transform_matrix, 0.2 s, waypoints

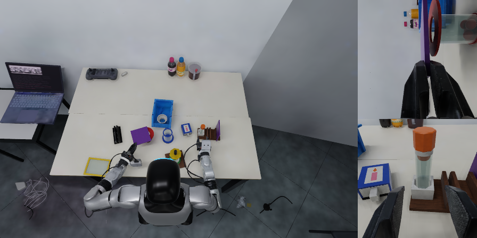R 346 -200 69, 98 2 -22, 2 -100 -1, 45. L 293 182 91, 90 -43 -4, -4 1 -100, 5. Camera -102 -35 1129, 48 -2 -88, 0 -100 2
right matrix: 0.220 0.024 0.975 0.346 -0.001 -1.000 0.024 -0.200 0.975 -0.006 -0.220 0.069; gripper: 0.045
left matrix: -0.434 -0.044 0.900 0.293 -0.901 0.009 -0.434 0.182 0.011 -0.999 -0.043 0.091; gripper: 0.005

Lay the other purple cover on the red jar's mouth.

right matrix: 0.227 0.021 0.974 0.347 -0.007 -1.000 0.023 -0.200 0.974 -0.012 -0.227 0.068; gripper: 0.046
left matrix: -0.478 -0.013 0.878 0.303 -0.878 0.001 -0.478 0.172 0.005 -1.000 -0.012 0.099; gripper: 0.000
